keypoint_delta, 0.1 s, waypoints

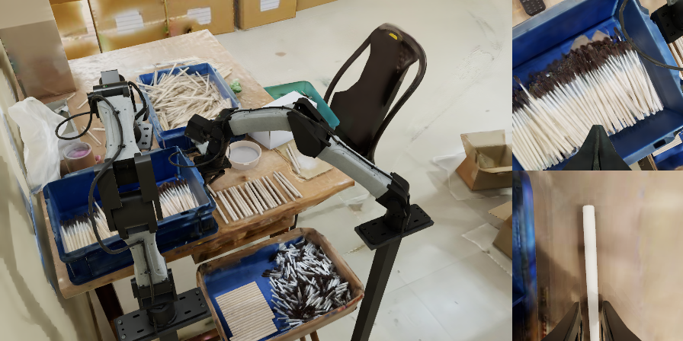R -156 961 1023, -28 96 4, 82 22 52, 17. L -293 710 857, 0 91 40, 100 0 -1, 0. Camera 981, 0 67 74, 100 0 0

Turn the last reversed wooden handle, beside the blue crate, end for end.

R501505501497499498504501503 L500500500501500500501500500
